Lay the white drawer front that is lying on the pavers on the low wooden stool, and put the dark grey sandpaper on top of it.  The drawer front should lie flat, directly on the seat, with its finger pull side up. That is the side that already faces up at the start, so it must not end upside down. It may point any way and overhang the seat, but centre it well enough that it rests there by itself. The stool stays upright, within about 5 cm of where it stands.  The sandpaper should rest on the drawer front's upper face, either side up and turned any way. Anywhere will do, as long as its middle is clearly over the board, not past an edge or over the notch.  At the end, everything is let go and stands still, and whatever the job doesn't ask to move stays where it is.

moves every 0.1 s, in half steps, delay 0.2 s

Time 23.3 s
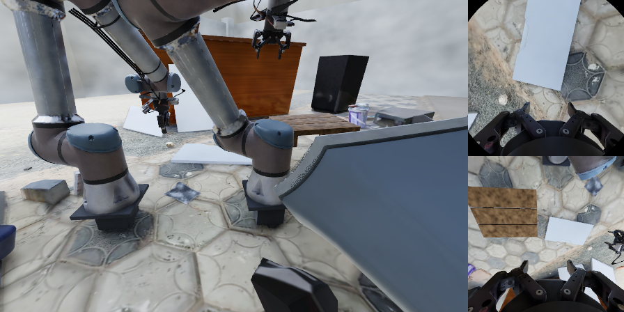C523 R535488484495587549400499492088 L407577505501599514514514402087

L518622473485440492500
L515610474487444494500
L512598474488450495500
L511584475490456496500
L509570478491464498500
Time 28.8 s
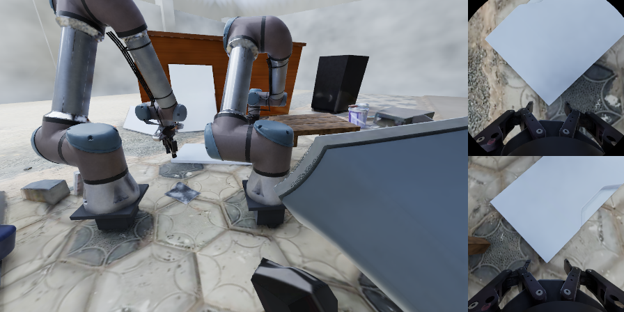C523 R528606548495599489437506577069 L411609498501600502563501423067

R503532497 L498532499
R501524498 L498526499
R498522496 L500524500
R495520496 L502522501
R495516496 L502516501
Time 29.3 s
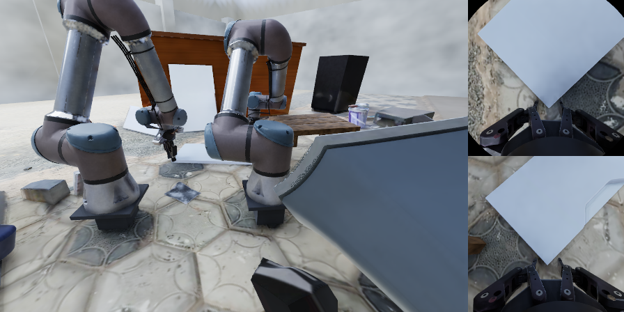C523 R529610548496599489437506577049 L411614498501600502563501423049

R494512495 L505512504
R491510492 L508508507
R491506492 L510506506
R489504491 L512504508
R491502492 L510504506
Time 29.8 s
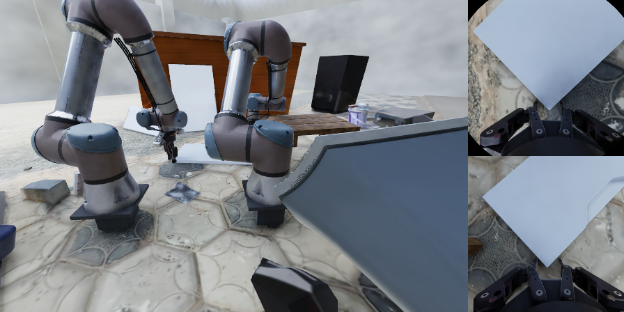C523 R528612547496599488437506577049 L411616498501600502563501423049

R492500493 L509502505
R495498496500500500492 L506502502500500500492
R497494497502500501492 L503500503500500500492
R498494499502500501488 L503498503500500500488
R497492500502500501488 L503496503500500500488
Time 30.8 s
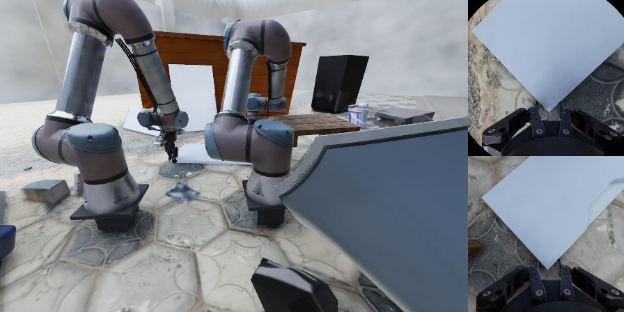C523 R528612546496599489437506578043 L411616498500600502564501423043

R493476499 L506474502
R493480499 L506478502
R491484498500498503491 L506482505501500498491
R493490499500498503491 L506488505501502498491
R493492499500498503491 L506492505501502498491
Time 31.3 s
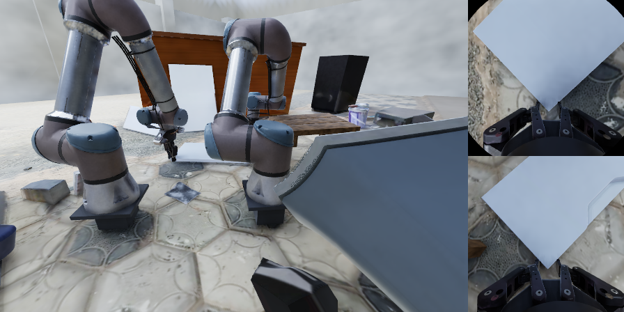C523 R528610546496599489438507578040 L411613498500600502564501423041

R493494499 L506494505
R493496499 L508494507
R493496499 L508494507
R493498499 L508494507
R493484499 L508482507
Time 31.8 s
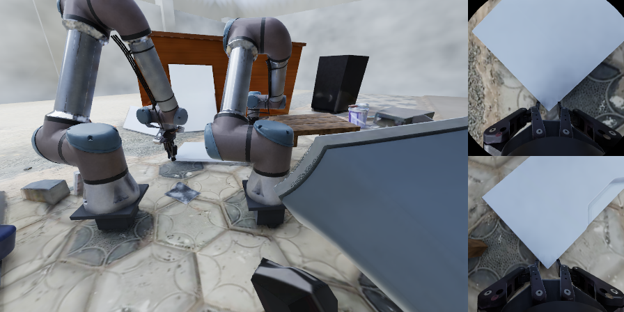C523 R528609546496599489437506577040 L411613498500600501563501423040

R493472499 L508468507
R495448496500502500490 L506446508
R498428493 L505426512503502497490
R504404480500508500490 L504402522503508497490
R512386468499514502490 L501382533503514497490
R519368451499522502490 L499366547501522496490
R524358436499528502490 L498354557500528497490
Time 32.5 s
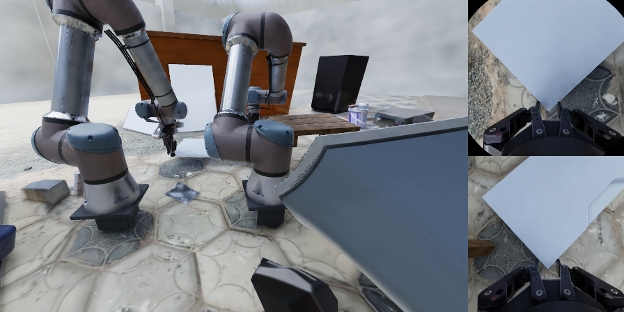C523 R528601545496599489438506578040 L411605498500600501562501422040

R525350426500532503490 L499348565501532498490
R525348420502534501490 L500342569501536498490
R523346416502536501490 L502340574503536497490
R521344415502536501490 L505340573503538497490
R517344414502536501490 L508338576503538497490
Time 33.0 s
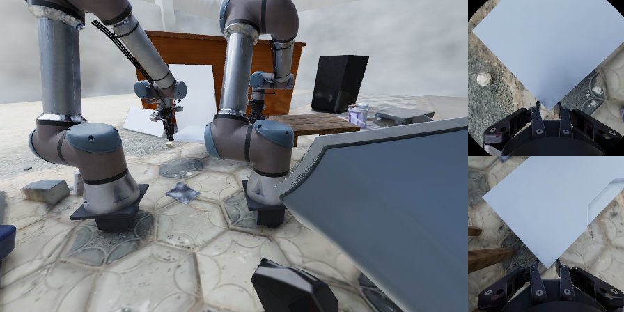C523 R533580537494599489450507586040 L410584507501600501551501414040

R516344413502536501490 L511338576503538497490
R513344413502536501490 L516338575501538498490
R513344413502536501490 L520338574501538498490
R521346412502536501490 L535342566501536498490
R530350412502534501490 L548344558501534498490
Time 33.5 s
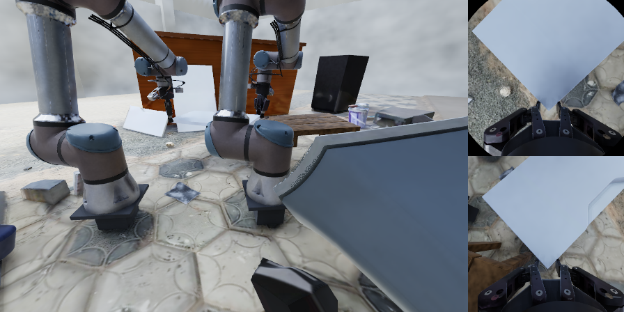C523 R536556524493599491467506594040 L410560518501600502533501406039

R551358412502530501490 L573354541503530497490
R570366415503526503480 L595364525501526498481
R584380419503520503481 L610380509501522498481
R594394426503516503481 L620392497501518498481
R589410435503512503490 L616408490503514497490
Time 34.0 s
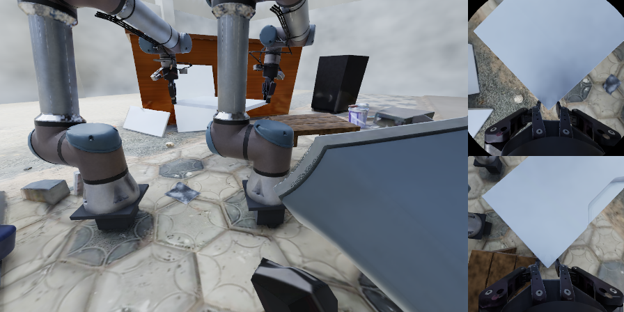C523 R543535511491599493484506598038 L417538526501600502517502402037

R584422444502510501490 L607420487503510497490
R569438454502508501490 L591436487501508498490
R556448464502506501490 L577448488501506498490
R535464475 L555462492
R519476485 L538476493
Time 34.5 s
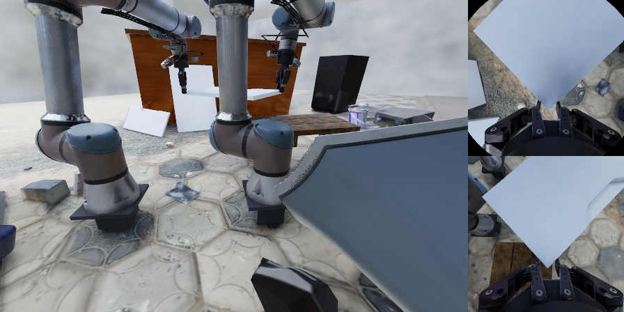C523 R557522501490599494490505599037 L432525525502600503511502401037

R508486491 L525484496
R501492496 L518490497
R498494499 L514492499
R496496499 L511494499
R494496500 L511494499
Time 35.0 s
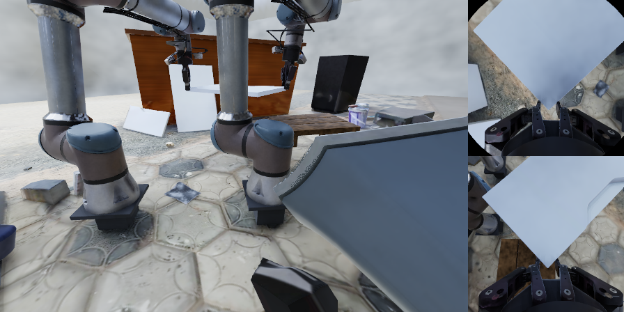C523 R561519499490599494492505600037 L436522524501600503509503400037

R494496500 L511496499
R494498500 L511496499
R504492495 L520490499
R514486491 L530484497500504497490
R520480486502502501490 L537478495
R520480486 L537480495
R524480484 L541482493
R527482481502504501490 L546484493500504497490
R531482480 L549484493
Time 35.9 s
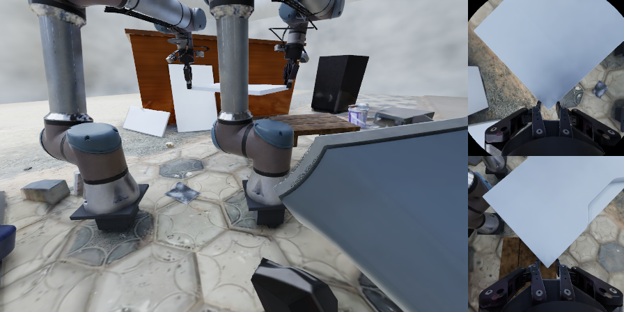C523 R564517497490599495492505600037 L439520524502600503508503400037

R534482479 L552484492501506498490
R535482478502504501490 L553484491
R535482478 L555484492
R535482478500504500490 L555484492501506498490
R531484480 L549486493
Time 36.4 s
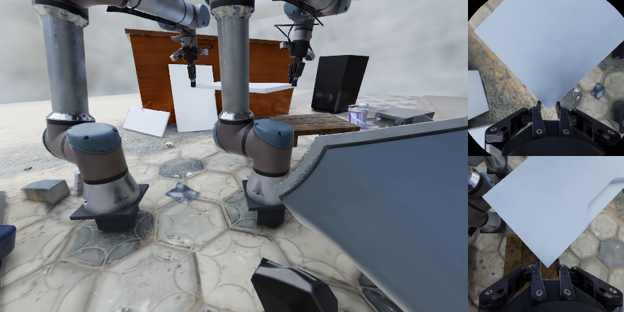C523 R569515494490599495494504600037 L445517523502600503507503400037

R533488478500504500490 L551490494
R533492478 L552494492
R534496477502504501490 L555496492500504497490
R535498475 L555500492
R535500475 L556500491498506499490
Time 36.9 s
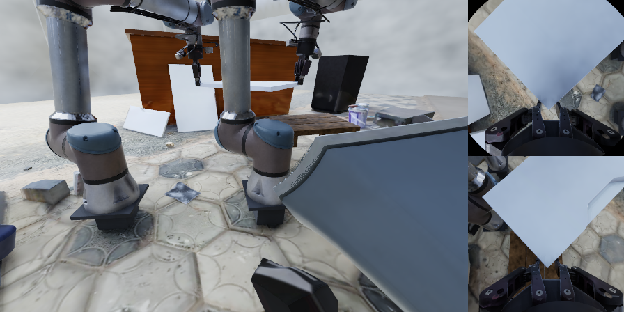C523 R575513491490599495496505600037 L451516522502600504505503400036

R535502475502504501490 L556502491498506499490
R537502476 L556502491498506499490
R533502478 L553502491
R533506478502504501490 L553506491
R533508478 L553508491501504498490
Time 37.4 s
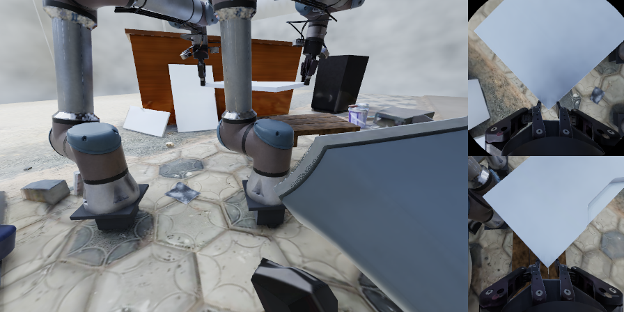C523 R581513487490599496498504600036 L458516521502600503503503400036

R533512478 L553512491
R533514478502504501490 L555514492501506498490
R534516477 L555516492500506497490
R534516477 L555518492500506497490
R535516478502504501490 L555518489
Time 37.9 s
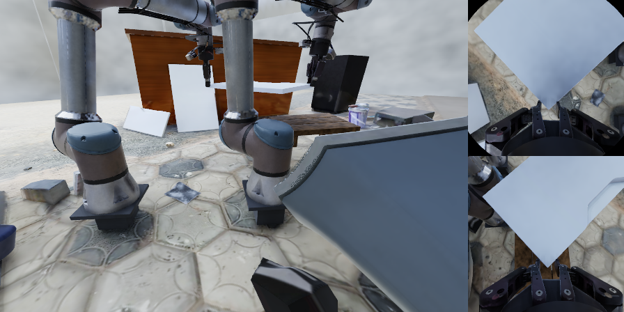C523 R587515484490599496500504600036 L465517520502600504501504400036

R531516480 L550516491
R530516481 L552516490498504499490
R531518480500504500490 L552518490
R531520480 L552518490498506499490
R534520479 L553518491
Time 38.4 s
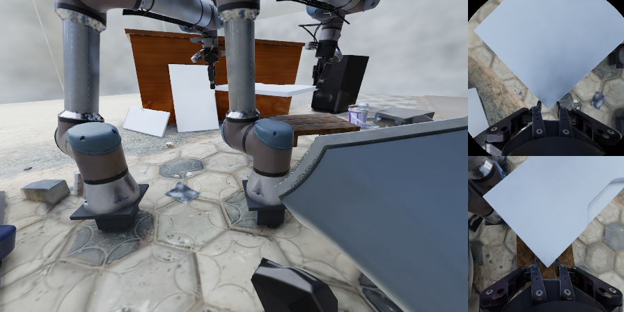C523 R593517480490599497502503600036 L471520519502600504499504400035

R534520479502504501490 L556516491
R534520479 L556518491501506498490
R535520478 L556516491
R530520481502504501490 L550516491
R530520481 L550516491
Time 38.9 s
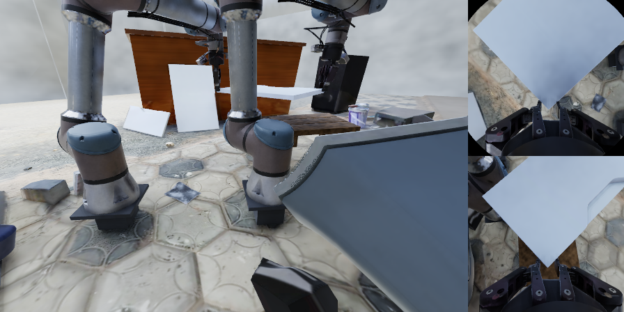C523 R598520477490599497504503600036 L477523518502600503497503400035

R530520481 L550518491500504497490
R531520480500504503490 L553518491
R533520478 L555520489500506497490
R533520478 L555520489
R535522478499504502490 L555518489
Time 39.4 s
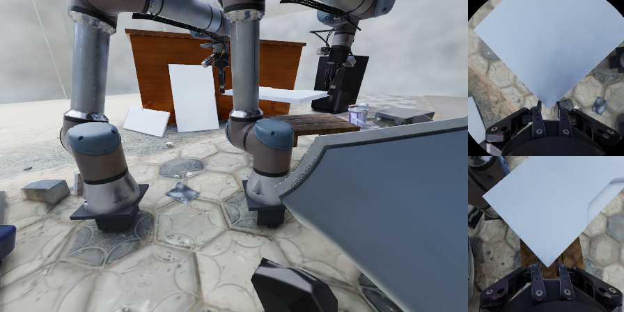C523 R604522473490599498506503600036 L484525517502600504495504400035

R535522478 L557518489498506499490
R531520480 L552516490
R531520480502504501490 L553516491
R531520480 L552516490500504497490
R531520480 L553516491
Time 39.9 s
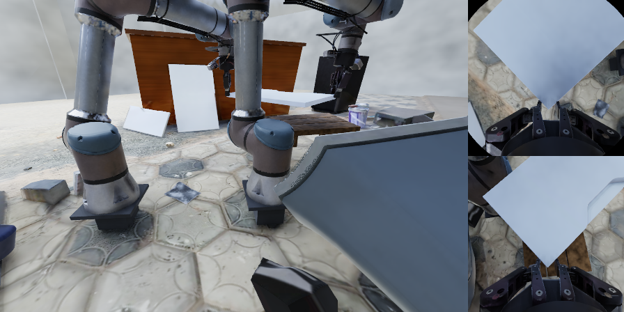C523 R610525470490599497508504600035 L490528516502600503493504400035

R533520481502504501490 L555516489501504498490
R534520479 L555516489501506498490
R534520479 L556518491
R534522479500504503490 L556518491
R530520481 L552516490
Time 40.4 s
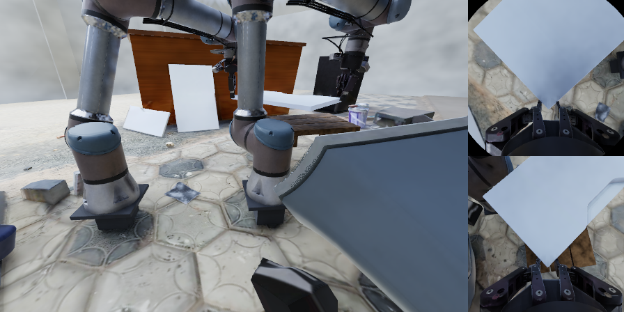C523 R615528467490599498510503599035 L497531515502600504491504400035

R530520481500504503490 L552516490500504497490
R530520481 L552516490
R531520480500504500490 L555516489498506499490
R531520480 L555516489498506499490
R534520479 L557516489498506499490
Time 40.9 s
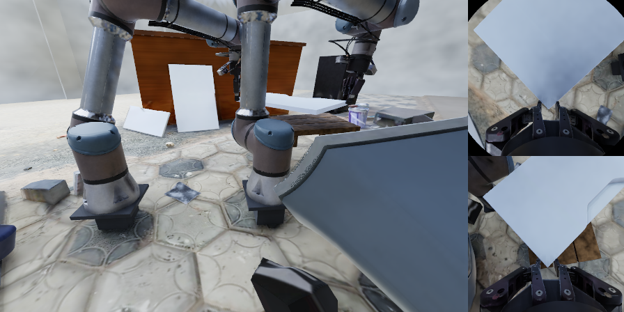C523 R621531463489599498512503599035 L503534514502600504489504401034

R534520479502504501490 L556518488
R534522479 L556518488
R530520481 L553516488500504497490
R530518481502504501490 L552516490
R530518481 L553516488500504497490
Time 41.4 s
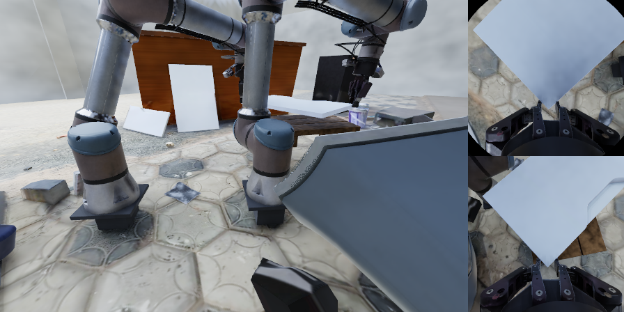C523 R626534460490599498514503599035 L510536513502600503487504401034

R531520482 L553516488
R533520481500504503490 L556518488500506497490
R533520481 L556518488500506497490
R534520479 L556518488500506497490
R534520479500504500490 L557518486
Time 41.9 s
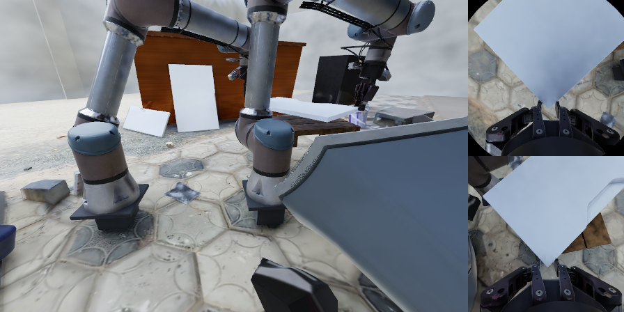C523 R631536457489599499516503599034 L516539512502600504486504401034

R530518481 L553516488
R526524486 L547522488498504499490
R521532489 L540528490
R516538490500502503490 L538534490
R514544491 L535538491
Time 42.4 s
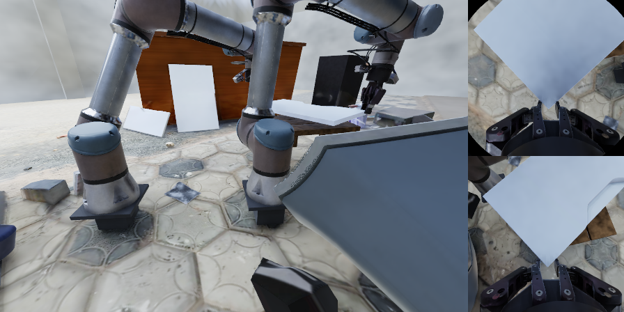C523 R637539454490599499517503598034 L522542511502600504484504401034

R514546491 L535540491500504497490
R512544492 L532540491
R508540494 L526538491
R503534497 L521534492
R498528499 L517528493
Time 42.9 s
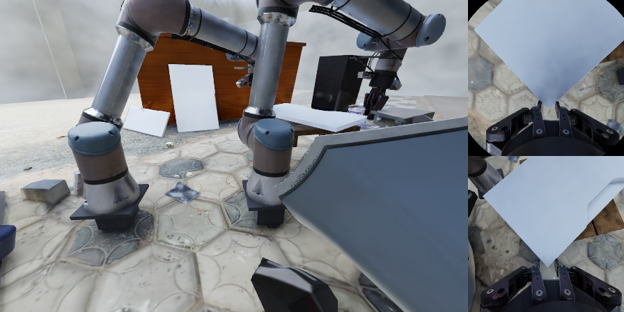C523 R640545452489599499518503598034 L526547510502600503483504402033

R497522500 L514522493
R497516500502500501540 L511514494498502499540
R497512500502500501540 L508510494498502499540
R501506498502500501540 L504504495498502499540
R505504497502500501540 L498502499498502499540
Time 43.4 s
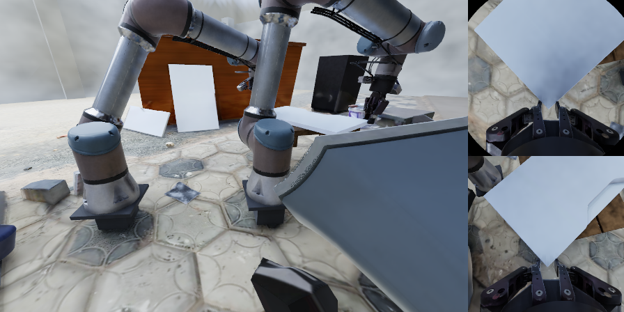C523 R641549451489599499518503598034 L527551510502600504482504402033

R511498494500500500540 L492500503500500500540
R515494492500500500532 L486496507500500500530
R512480495500500500517 L488482505500500500514
R508470497500500500514 L490468505500500500514
R501450498500500500509 L487448502500500500508
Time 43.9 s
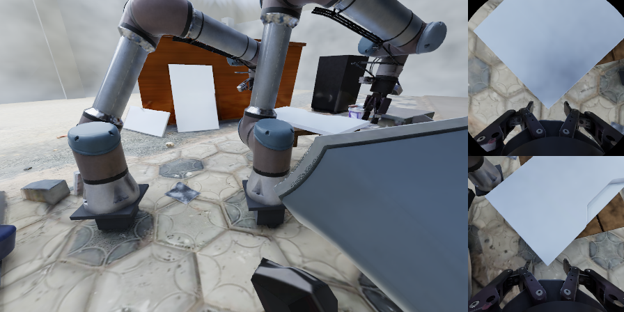C523 R641549451489599499518503598076 L527551510503600503481504402076

R493434499 L485430502
R472420505496496499500 L460418500
R452412509493494496500 L436412497
R429406515490490496500 L403408495
R412404518486488495500 L378404491
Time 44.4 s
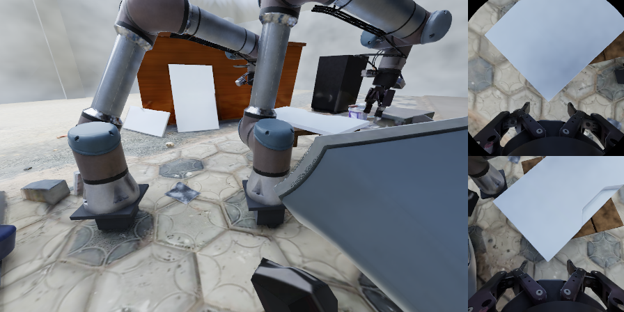C523 R641542451488599499518503598087 L524544510503600503481504402087

R399402521486486495500 L360404489
R390400523483484495500 L349404487
R387398523483482495500 L345404486
R410422517487486497500 L380426491
R410422517487486497500 L379426489
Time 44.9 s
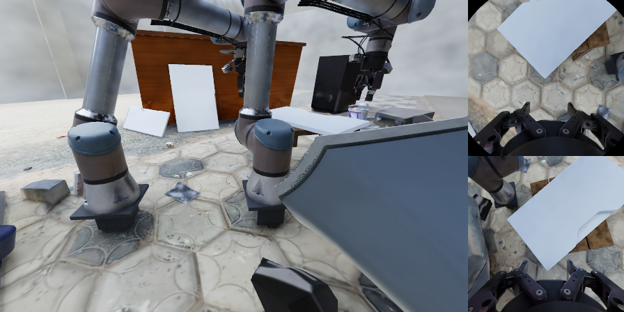C523 R628528454491599491512510599087 L507529509503600503481504402087

R408420517488486495490 L376424490
R401414519486486495490 L363416489
R392406523486484495482 L353410488
R387402523484484494482 L346406487
R384400523484484494482 L345404486
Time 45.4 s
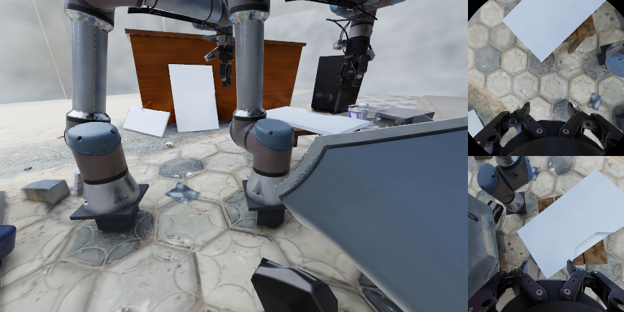C523 R613515457494598483504517598084 L487517508503600503481504402087

R412424516488488495485 L380428488
R412424516487488497490 L380426488
R410422517487486497486 L376424490
R401414519486486495490 L365414490
R392406523486484495488 L353408488
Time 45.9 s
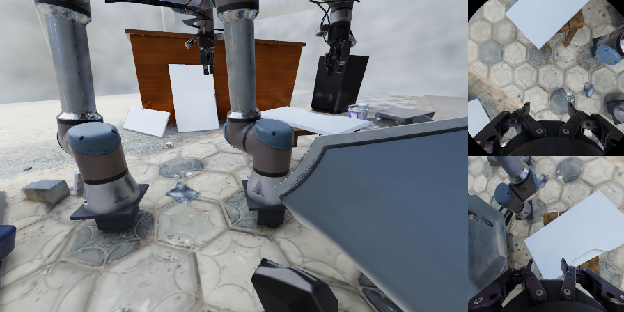C523 R598502460497597475497525597064 L466504506503600503481504402087

R387402523484484494488 L348404489
R384400523484484494491 L345402486
R412424516487488497493 L382424489
R413426517487486497500 L382424489
R416428517487488497500 L386428490
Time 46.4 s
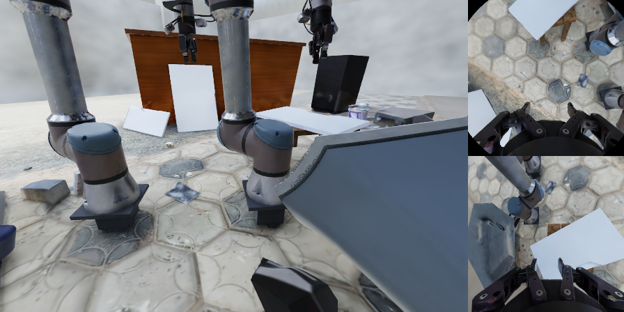C523 R582488463502595468490532594051 L444491505503600503481504402087

R413426517487486497500 L382426489
R418430518487488497500 L389428490
R423434515489488498500 L396434491
R436446513491490498500 L413444493
R448456510493492499500 L429454493
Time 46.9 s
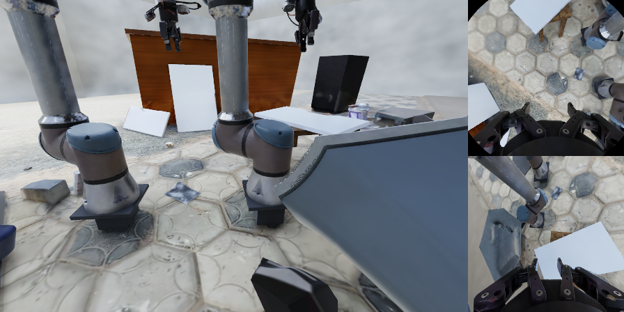C523 R569477466506592462485539591048 L427480503503600503481504402087

R465470507496496499500 L451468495
R478482504 L470482498
R487490502 L483490498
R494494500 L492496501
hold
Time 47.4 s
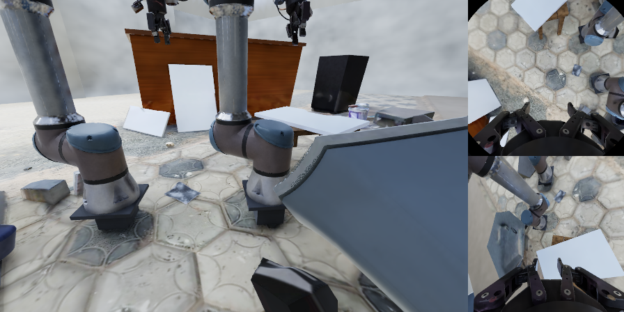C523 R562471468508591459482542589048 L417473502503600503481504402087

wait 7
R496508507
R483528528
R464560559503498500500
R435600592506498500500
R399642621507498498500
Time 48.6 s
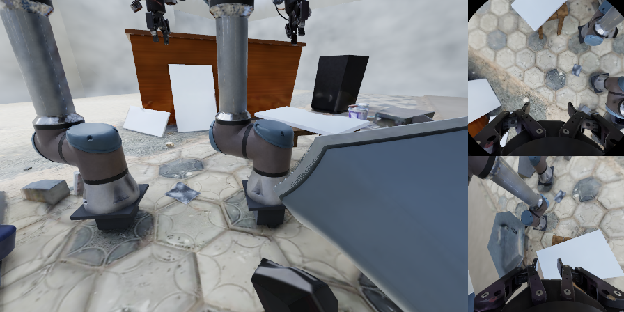C523 R561472469508591459482542589048 L416473502503600503481504402087

R353684640508500499500
R373654612506500500500
R336684611507500501500
R373638575
R328676575
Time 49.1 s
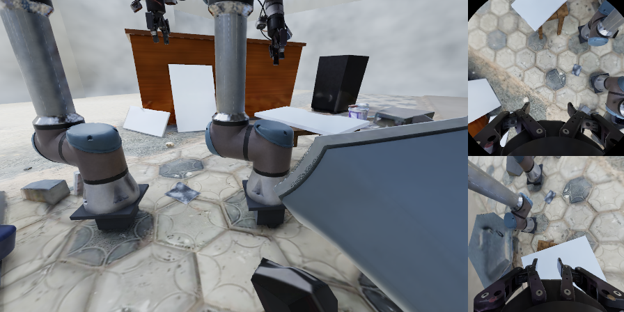C523 R546492486509592462482539590048 L416473502503600503481504402087

R279714561503500503500
R310680543
R265716519
R320662504
R277698475502500501500
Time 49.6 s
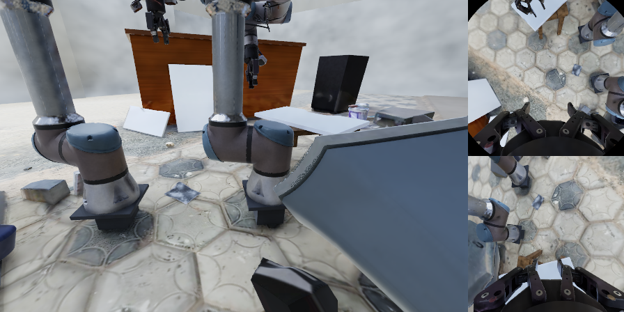C523 R519519497508593464481537591048 L416473502503600503481504402087

R331650471
R289688434500502503500
R339644441
R304678399
R350636416
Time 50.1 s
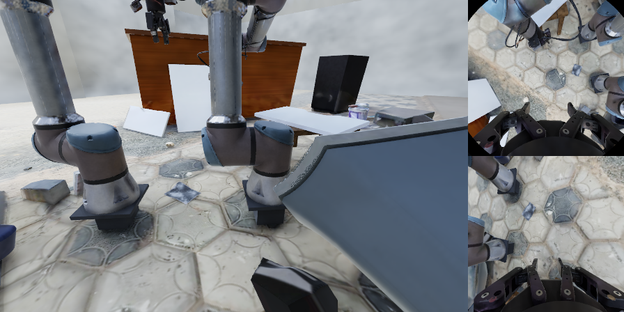C523 R489545495508593465481536591048 L416473502503600503481504402087

R323666371496500502500
R367626394
R350650349494500500500
R348662313493500499500
R379632341
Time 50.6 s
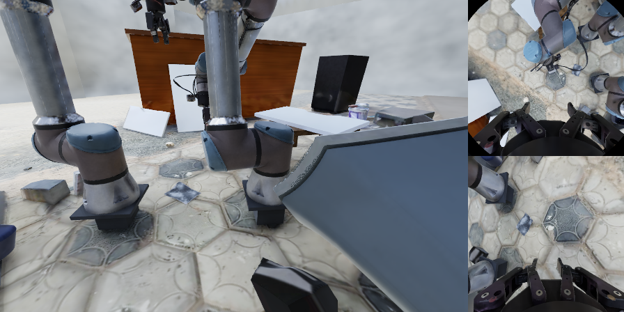C523 R464568480507593464481537591048 L416473502503600503481504402087

R386634315494500498500
R404626306494500498500
R418620303494500498500
R436602318494500498500
R457578358
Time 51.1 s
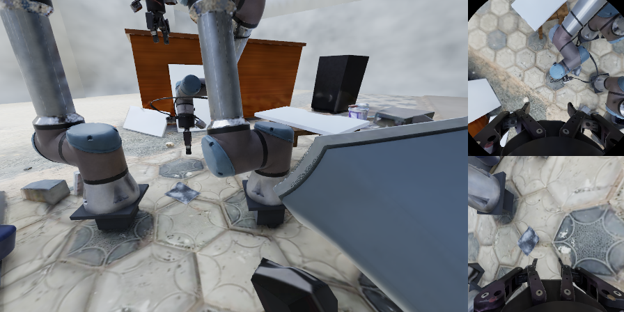C523 R445589454507592461481540590048 L416473502503600503481504402087

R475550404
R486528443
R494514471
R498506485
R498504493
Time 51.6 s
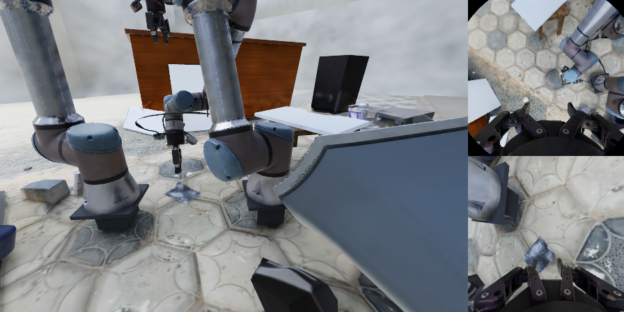C523 R438600434508591459482542589048 L416473502503600503481504402087

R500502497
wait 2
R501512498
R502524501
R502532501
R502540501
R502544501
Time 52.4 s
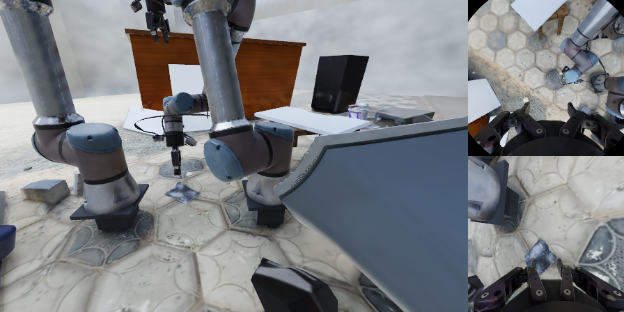C523 R438602434508591459482542589048 L416473502503600503481504402087

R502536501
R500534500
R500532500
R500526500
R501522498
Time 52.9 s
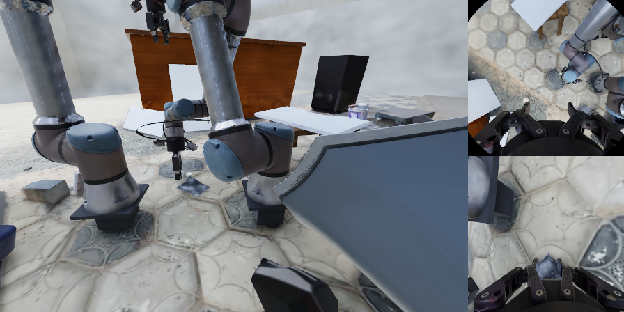C523 R438608434508591459482542589048 L416473502503600503481504402087

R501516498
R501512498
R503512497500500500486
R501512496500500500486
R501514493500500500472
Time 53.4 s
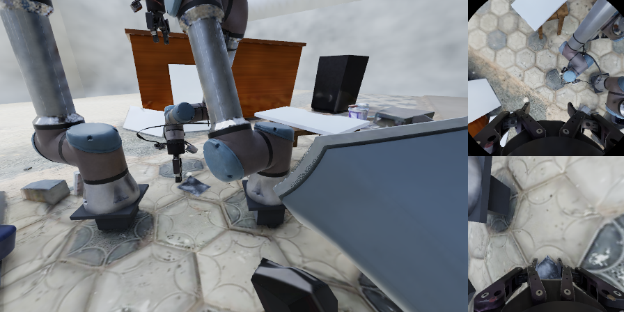C523 R438611434508591459482542589048 L416473502503600503481504402087

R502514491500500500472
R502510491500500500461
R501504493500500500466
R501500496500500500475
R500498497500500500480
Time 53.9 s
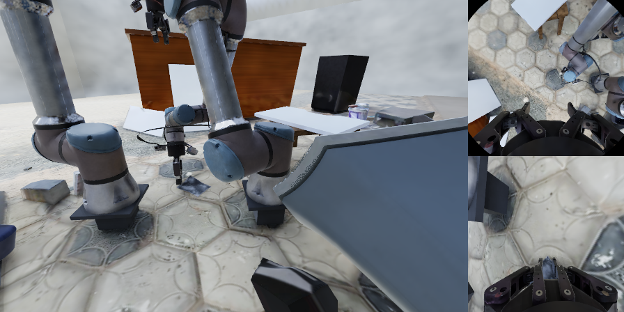C523 R438612433508591459482542589022 L416473502503600503481504402087

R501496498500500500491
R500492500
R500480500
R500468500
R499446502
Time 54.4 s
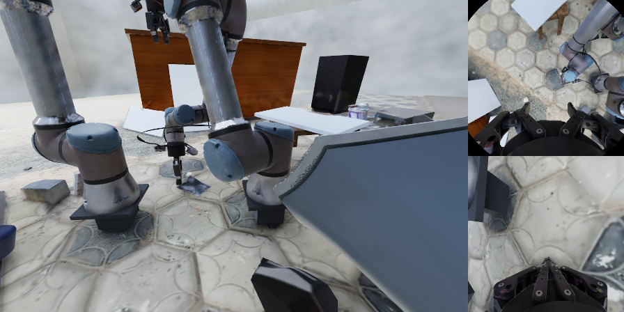C523 R439612432509591459482542589000 L416473502503600503481504402087

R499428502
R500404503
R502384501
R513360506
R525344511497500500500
